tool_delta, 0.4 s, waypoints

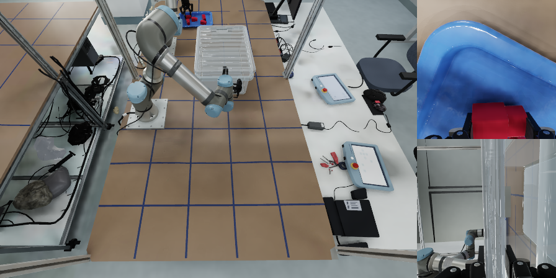R 93 791 938, 1 5 100, 0 100 -5, 23. L -214 981 1934, 12 97 -22, 86 1 51, 56. Camera 1007, -1 87 48, 100 1 0

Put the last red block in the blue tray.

R500500495500500500514 L501501499500501499517
